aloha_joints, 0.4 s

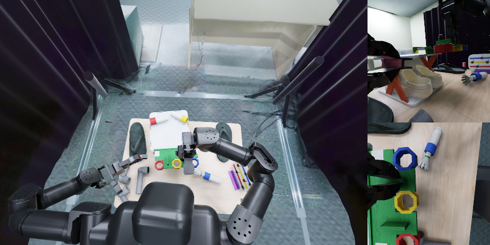R joints -68 -36 76 -111 17 -26 97, 336 -54 209, -2 0 -100, -13 99 1, 8. L joints -26 85 -77 -110 -47 -6 42, 341 217 160, 59 -79 -14, -2 16 -99, 18. Camera 58 -46 1233, 44 1 -90, 5 -100 1
[-0.451, 1.485, -1.351, -1.918, -0.821, -0.098, 0.729, 0.19, -1.193, -0.621, 1.319, -1.936, 0.298, -0.456, 1.691, 0.09]

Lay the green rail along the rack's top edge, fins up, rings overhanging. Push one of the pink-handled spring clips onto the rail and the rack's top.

[-0.479, 1.411, -1.331, -1.797, -0.792, -0.185, 0.802, 0.00, -1.280, -0.555, 1.387, -1.852, 0.279, -0.458, 1.657, 0.00]
